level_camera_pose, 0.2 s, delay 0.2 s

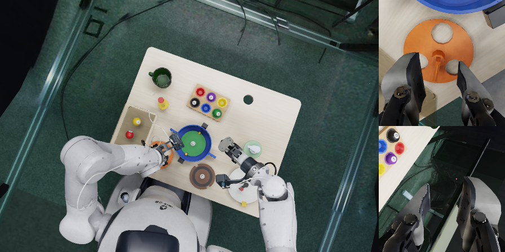R 128 1165 29, -62 50 61, -35 -87 35, 29. L -109 1418 -5, 22 97 13, 49 1 -87, 34. Camera 1535, 0 100 8, 100 0 0
R532791257438550561465413535029 L473855249522597513549501413034

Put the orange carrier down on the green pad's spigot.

R532791257438550561465413535030 L466854247519598509540501408035
